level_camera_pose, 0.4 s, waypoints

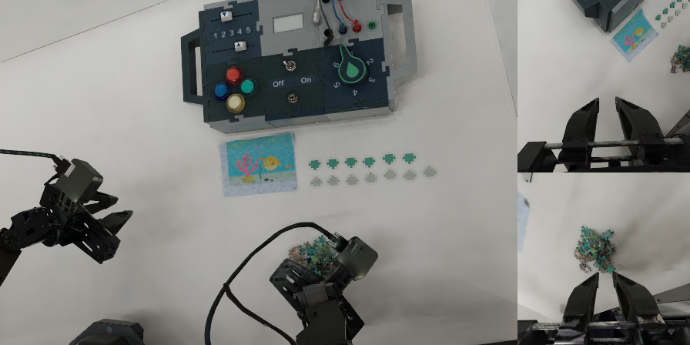R -162 827 -137, -27 96 2, 74 22 -64, 23. L -465 722 0, 23 94 24, 78 -3 -63, 30. Camera 859, -29 95 7, 96 29 0
R460707216473596502574522436023 L384680250523594524578497437030

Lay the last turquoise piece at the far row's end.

R461709214476597500574519435022 L384680250523595524578497437030
